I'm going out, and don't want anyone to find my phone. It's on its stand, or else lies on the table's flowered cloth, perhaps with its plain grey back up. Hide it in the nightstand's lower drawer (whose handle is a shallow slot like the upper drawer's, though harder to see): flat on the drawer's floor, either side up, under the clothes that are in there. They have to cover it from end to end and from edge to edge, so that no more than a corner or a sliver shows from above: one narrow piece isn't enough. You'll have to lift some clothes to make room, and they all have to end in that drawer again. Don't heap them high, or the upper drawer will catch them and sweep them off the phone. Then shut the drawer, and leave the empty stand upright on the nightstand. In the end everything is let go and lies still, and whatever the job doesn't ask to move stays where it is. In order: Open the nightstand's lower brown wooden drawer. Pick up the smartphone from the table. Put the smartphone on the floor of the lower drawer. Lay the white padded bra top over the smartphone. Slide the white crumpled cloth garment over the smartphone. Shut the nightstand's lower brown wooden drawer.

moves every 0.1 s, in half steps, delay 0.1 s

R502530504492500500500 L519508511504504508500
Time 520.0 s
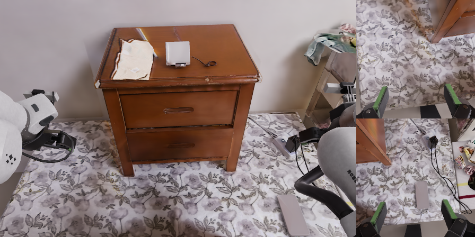C544 R594637369500586551600501498086e578597219 L412643369501589545600501495085e425597221

R507560510482500499500 L537516520509508516500
R509586514474498499500 L554522531513512521500
R511574515478498499500 L548520528513510519500
R515576521476498499500 L550520529515510519500
R519580523476498497500 L550520533515512521500
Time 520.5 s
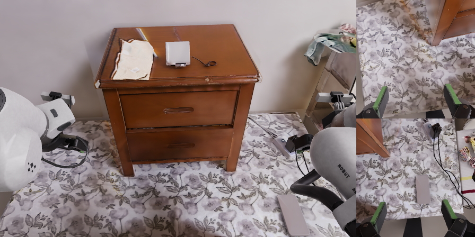C544 R594649369499591541600502498086e578591225 L419646373496587550599511489085e426596221

R521588525472498497500 L556522537517512525500
R519570523478496497500 L548518530513510519500
R519572525476496497500 L550520531513510519500
R521574527476496497500 L552520535515510521500
R522582529472496497500 L560524539517512523500
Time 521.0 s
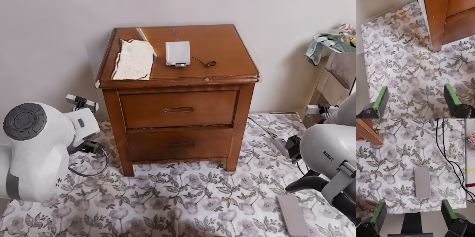C544 R595663371499596528600502498086e579583236 L427649377489582557596524483085e427595222

R519566527478496497500 L550522531513510519500
R520570529478496497500 L552522531513510519500
R520574531476494497500 L554522535515510521500
R522584531474494497500 L558524539517512523500
R520568529480494497500 L544522532513508517500
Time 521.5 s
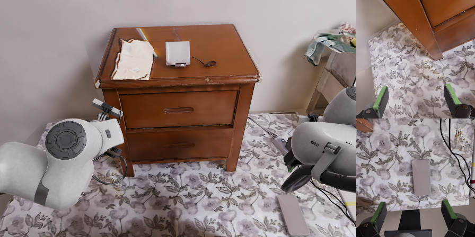C544 R597677373499599513600501499086e580574252 L437653382483574565590539479085e431592226

R520574531480496497500 L542522532513510517500
R522578531478496497500 L546522532513510519500
R522586531476496497500 L554524533515512523500
R520570529480496497500 L544520528513510517500
R520576531480496497500 L543520526513510517500
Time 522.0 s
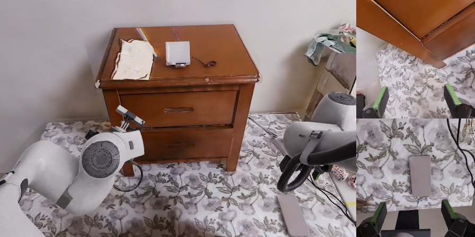C544 R599693375499600498600501499086e582570273 L447657387478565573581554476085e442590231

R520580533480496497500 L548518528513512519500
R522590533478494499500 L556522527515512521500
R520574529482496499500 L545516524513510517500
R518578531480496499500 L547514524513510517500
R516582531480496501500 L549510525515512519500
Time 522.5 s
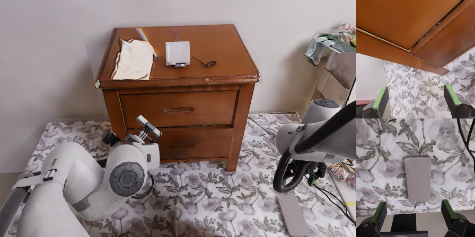C544 R601705377500599487600500501086e583570291 L454662390476558578573564475085e453592234

R516592533478496501500 L557510525517514523500
R514576529482498501500 L543504522515510519500
R509552528488498501500 L551506523519512525500
R505526524494500502500 L565510523524516531500
R503508520 L577516522528520537500
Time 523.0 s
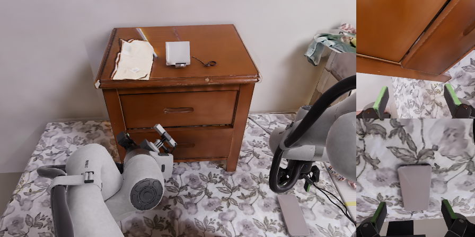C544 R603719379501597476600499502086e583574309 L463666392476549584562574474085e466600235

R501498514 L581518522532522540500
R501496510 L579516522534522544500
R500496508 L577514520534522544500
R500498506 L577512520536522544500
L581512520536524544500
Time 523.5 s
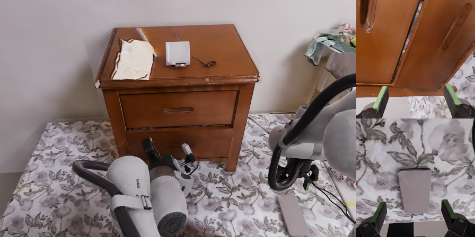C544 R603719381501597477600500502086e583575311 L478673394479532593538590478085e481622232

L577512520534524542500
L571510520532522536500
L559506521528518531500
L543500518521512521500
L537500516517512515500
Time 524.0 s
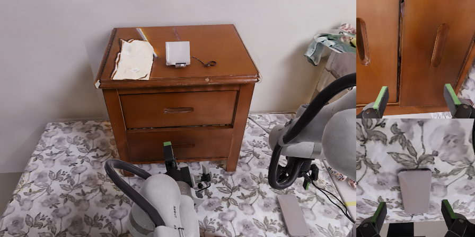C544 R603719382500597476600500502086e583575311 L490677395486513598514598489085e485649228

L535502512515510513500
L533506510513510511500
L532508508513510509500
L530508506511510509500
L530506506510510507500
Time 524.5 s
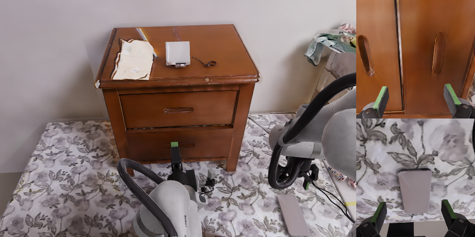C544 R603719382500597476600500502086e583575311 L495678397490506599504600495085e484660228

L528506505510510507500
L526506505510508505500
L520504503508506504500
L516502501506506502500
L512500501504504500500
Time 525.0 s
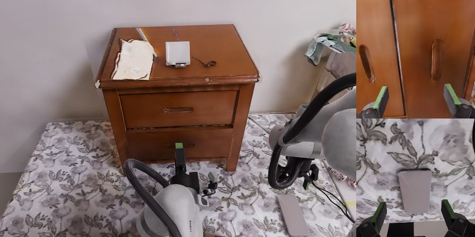C544 R603719382500597476600500502086e583575311 L498679397492502600500600498085e484666229

L510498499
L510500499
L510500499
L508502500
L506500500
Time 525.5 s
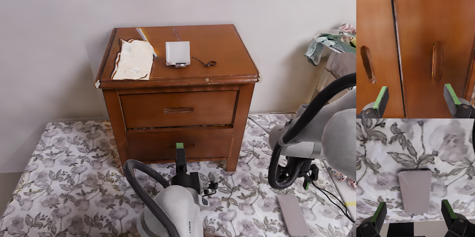C544 R603719382500597476600500502086e583575311 L499679397493501600500600499085e483668229

hold
L500496502
L498496502
L498496502
L498496502
L498496502
L498496502
L498496502
L498496502
R502524494 L497498528
R503548488 L499500554
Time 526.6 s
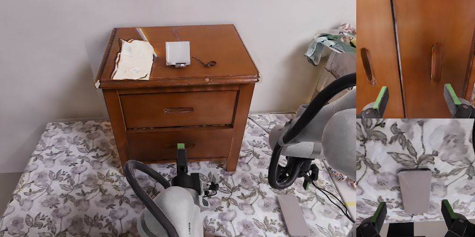C544 R603719382500597476600500502086e583576313 L500679397494501600500600499085e485669231

R503572482 L498504578
R505586482 L495508590
R505572486 L494510572
R506558492 L499510562
R506548498 L505506550
